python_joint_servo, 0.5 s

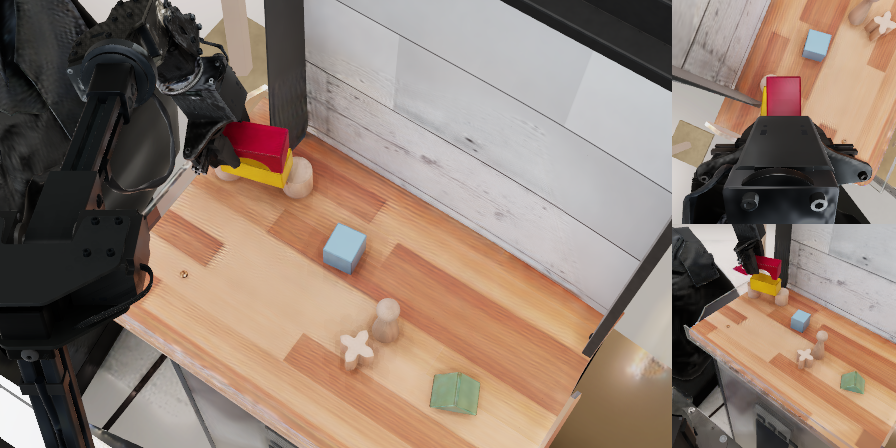R joints 33 24 2 -17 70 107, 337 149 97, 11 -30 -95, -93 -37 0, 29. Camera 13 -169 869, 36 23 -90, 54 -84 0
arm.servo_j([0.576, 0.411, 0.029, -0.298, 1.214, 1.860])
arm.gripper.move(0.029)

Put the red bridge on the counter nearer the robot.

arm.servo_j([0.629, 0.299, 0.342, -0.327, 1.031, 1.961])
arm.gripper.move(0.023)
